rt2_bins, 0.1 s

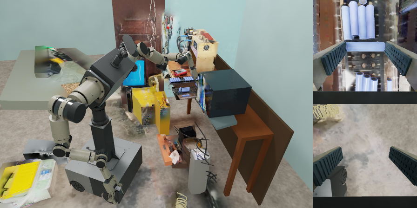R 403 -440 -237, 30 -2 -95, -2 -100 2, 76. L 640 641 90, 28 18 -94, 54 -84 0, 65. Base. Head 52 58. Camera 945 -1168 1127, -30 77 -57, 93 36 0

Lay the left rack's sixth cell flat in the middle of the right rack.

0 128 128 128 128 128 128 0 128 128 122 128 128 128 71 128 128 128 128 128
